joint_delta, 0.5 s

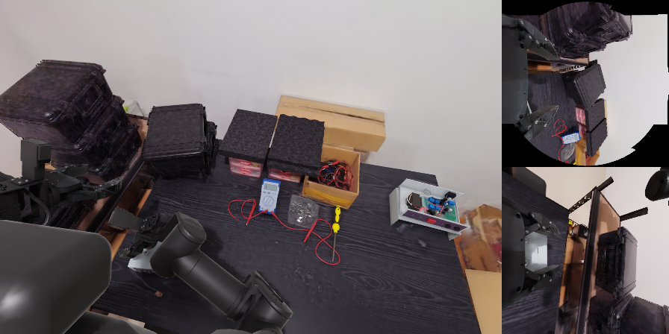R joints -22 -12 59 -119 10 57 51, 261 211 104, -9 75 -66, 99 12 0, 74. L joints 1 48 21 -154 130 63 83, 369 225 327, 81 -11 -58, -15 -99 -2, 108. Camera 89 -242 861, 58 13 -81, 21 -98 0

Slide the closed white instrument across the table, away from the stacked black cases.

R455564578625490510436490
